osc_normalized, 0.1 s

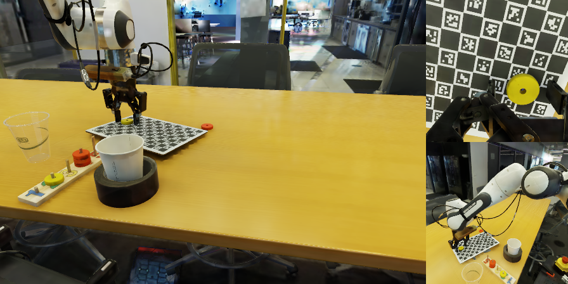R 661 200 19, -7 0 -100, -5 100 0, 60. Camera -8 -364 349, 83 34 -44, 38 -93 -1

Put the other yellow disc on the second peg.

[0.001, -0.002, 0.000, 0.000, 0.000, 0.000, -0.40]
